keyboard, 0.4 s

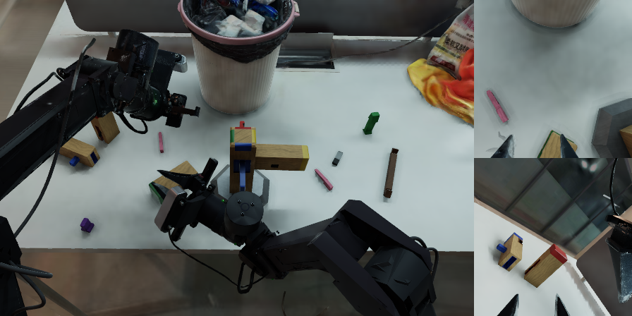R -132 583 367, -85 -8 52, 44 -65 62, 24. L -122 544 501, 25 81 52, 94 -9 -32, 29. Camera 716, 2 81 58, 100 -2 0

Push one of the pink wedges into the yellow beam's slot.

R> a2 f21 w2 i3 e3 j3 x1 L> a17 f40 w16 k2 q12 j1 x1
